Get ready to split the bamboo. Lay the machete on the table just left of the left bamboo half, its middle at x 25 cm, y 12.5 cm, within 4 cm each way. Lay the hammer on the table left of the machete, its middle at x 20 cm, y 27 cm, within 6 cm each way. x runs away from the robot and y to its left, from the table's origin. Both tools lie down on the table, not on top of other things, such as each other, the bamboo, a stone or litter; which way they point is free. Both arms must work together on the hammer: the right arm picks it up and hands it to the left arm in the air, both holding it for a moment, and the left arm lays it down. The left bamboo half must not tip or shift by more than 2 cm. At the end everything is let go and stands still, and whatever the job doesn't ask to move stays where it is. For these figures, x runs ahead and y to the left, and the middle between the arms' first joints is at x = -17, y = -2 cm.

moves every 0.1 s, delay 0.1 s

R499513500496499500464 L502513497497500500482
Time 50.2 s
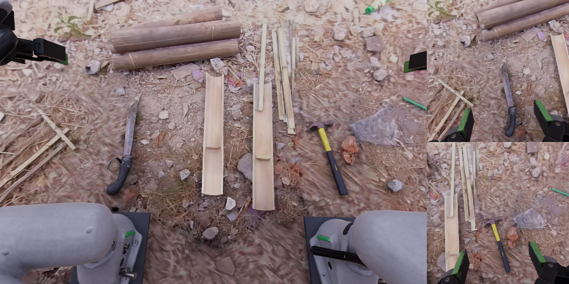C567 R613606339500587549600502496088e597561190 L409604343501587549600500497088e424560193

R498526501493498499464 L503527495493501500482
R497545503488497499467 L505546492488501501485
R496554504485497499477 L506555491486501502495
R495560503483497499486 L508560489485501502500
R496558505484496498500 L508559490485501501500
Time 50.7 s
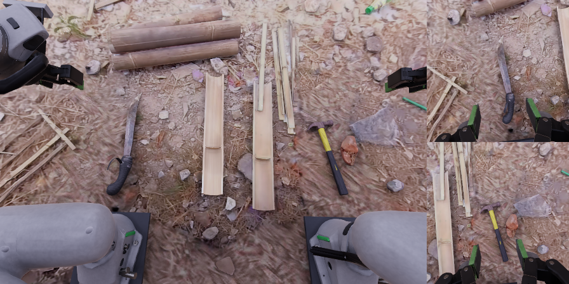C567 R612626339499595530600501500054e598551201 L412625338501595531600501496069e424555199

R496558504484496498500 L507559491485501501500
R496558504484496498500 L507560492485502502500
R496558505484496499500 L507560491485502502500
R496558505484497499500 L508560490485501501500
R496558505484497499500 L507559491485501501500
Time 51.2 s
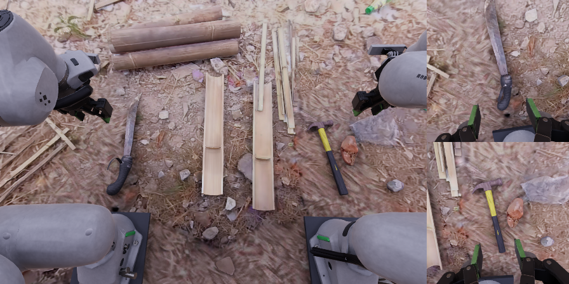C567 R609658339501600500600499508051e600537234 L416657331500600502600501492069e422541223

R495558505484496499500 L507559492485501502500
R495557505484496499500 L507558493485501502500
R496555505484497499500 L507557493486502501500
R496542505488498499500 L505544495490501501500
R497529504492498499500 L504531497493501501500
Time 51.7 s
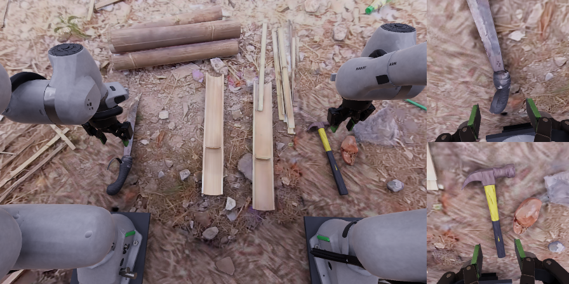C567 R607688340505595471599500514051e599538275 L419687325498597475599500490069e422534261

R498510502497499500500 L502511500497501501500
L501502501
L500498502
hold
hold
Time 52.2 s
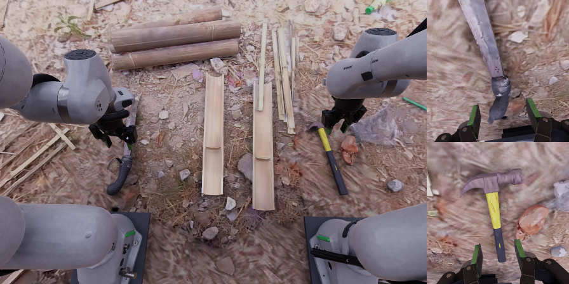C567 R607693341506594466599500516051e598542285 L420693325497596471599500489069e422536273

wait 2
R500509499 L500509497
R500519499 L500518493500499500500
R501533499 L500531490
R501538500 L499536490500499499500
R500532501 L499532492
R499525502 L499526493
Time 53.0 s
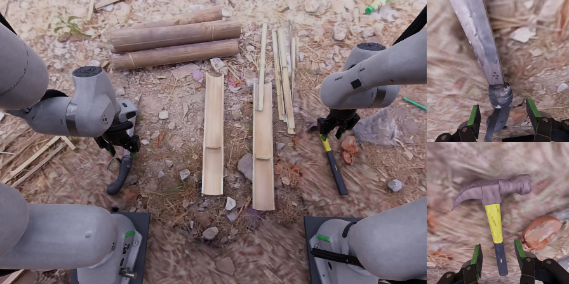C567 R607706339505594466599500516051e597546294 L420704320497595470600500490069e422540283

R499518502 L499518495
R500517502 L499516496
R500512502500500500460 L499511498501499500460
R500507502500500500460 L499508499500499500460
R500502502500500500460 L499503500500500500460
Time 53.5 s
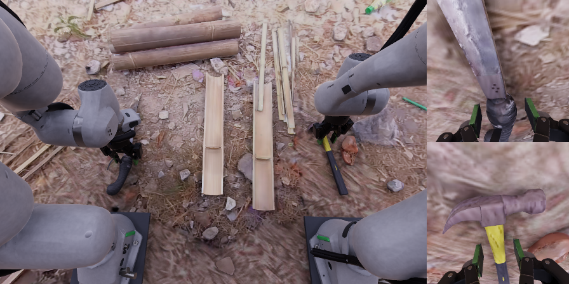C567 R607714340505594466599500516039e597551301 L420713318498596471600499491057e422544293

R500501501500500500461 L499501500500500500460
R500502501500500500470 L499501501500500500460
R500502501500500500475 L499501501500500500461
R500488501500500500475 L499492503500500500461
R500475501500500500475 L499482505500500500461
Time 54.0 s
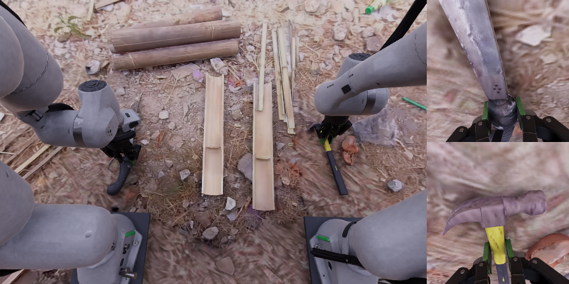C567 R607714340505594466599500516025e597551300 L420713318498596470600499491039e422544292

R500456500 L499468507
R500448498 L500461508
R501457497 L501468505
R501468498 L501477504
R501485499 L501491501
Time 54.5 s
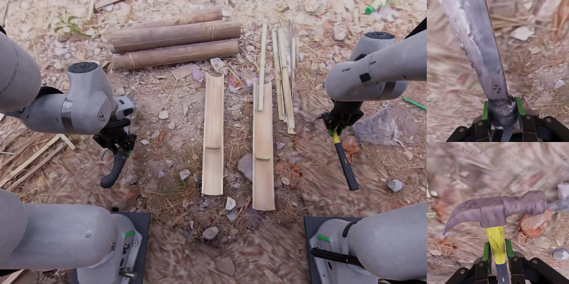C567 R607694340505594466599500515025e598542286 L420699322498596471600500491039e422537278

R501494499 L501496501
hold
hold
R500498501
R500498501
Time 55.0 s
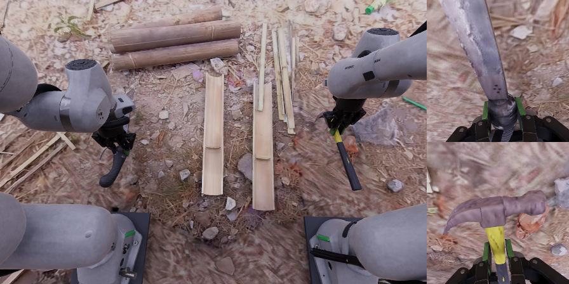C567 R607692340505594466599500515025e598541284 L420697322498596471600500491039e422537275

R500498500
R501498500
hold
hold
hold
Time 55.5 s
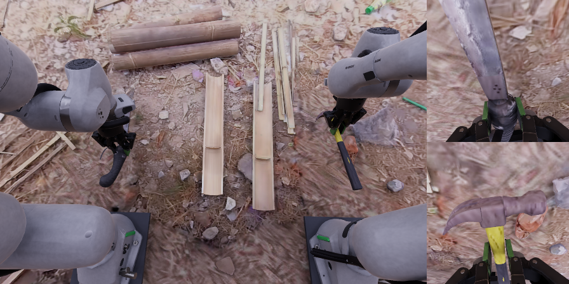C567 R607692340505594466599500515025e598541283 L420697322498595470600499491039e422537276

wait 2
R494499503500506500490 L513501504500501500490
R488498506500512500490 L527501508500502500490
R479497511500520501490 L549501515500504501490
R475497513500525501490 L558502519500504501490
R473497515500527501490 L563503521500504500490
R473496515500527500490 L560503520499504500490
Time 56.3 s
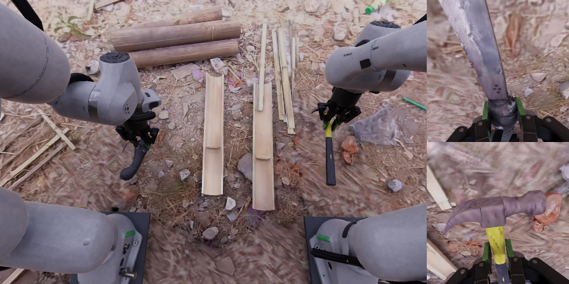C567 R599690344494594466598500482025e597541284 L441697328496596471599500485039e428539280

R472496515500527501490 L559503520499504500490
R472497514500527501490 L561502520500504500490
R473498514500527501490 L548513516500503500490
R474498515500527500490 L534524512499502501490
R473497516500528500490 L513531508
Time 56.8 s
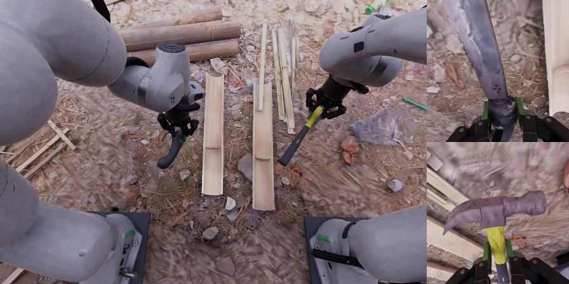C567 R585688351478594473577499436025e595541284 L470700337494596471597499477039e436544291

R473496516500528500490 L504529506
R473496515501527500490 L497521501
R474496514501527500490 L497518501
R474497514501528500490 L499512501
R474497515501528501490 L499509502
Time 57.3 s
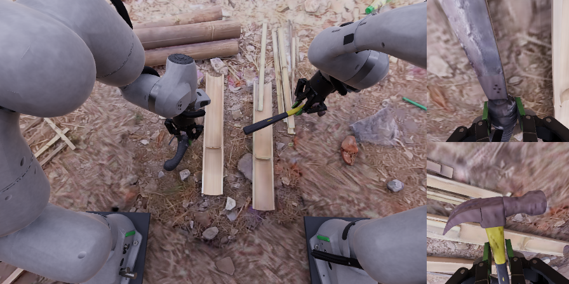C567 R570685359468594488530499405025e593541283 L473712338493595471597500477039e440552301

R474497515501527500490 L499504502
R475496515501527500490 L499502501
R475496515501528500490 L499502501
R475496515501528500490 L499502501
R476497514501527499490 L499502501
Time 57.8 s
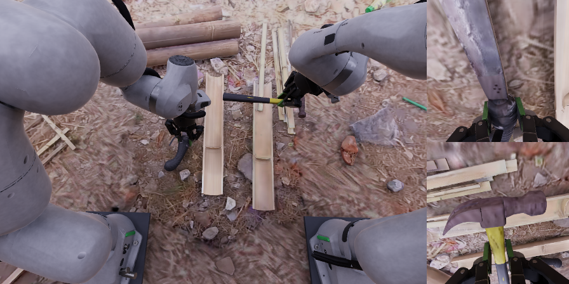C567 R557683366465594504484499401025e589541282 L473712338493595471597500477039e441553302

R477497515501527499490 L499502501
R483498512501521499490 L499502501
R489499509501514500490
R496500506500507500490
R500500504
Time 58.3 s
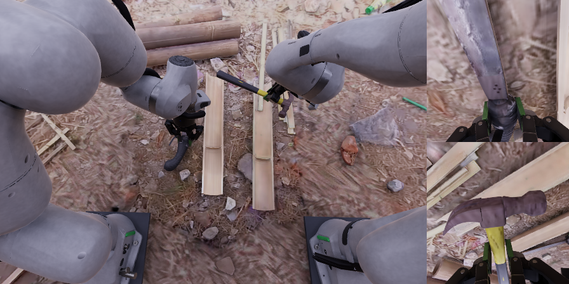C567 R547682371470594516450499413025e585541282 L472713339493595471597500477039e441553302

R502501502
R502500503
R501500502
R501500502
R501501502
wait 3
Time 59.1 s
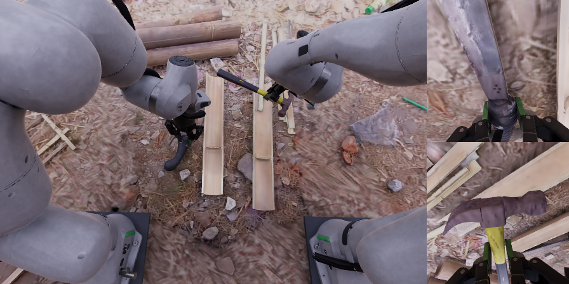C567 R547682372470594517449499414025e585541282 L472713339493595471597500477039e441553302

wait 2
L498496494
L497492488500502499490
L495492483
L496495484501502499490
L496502486
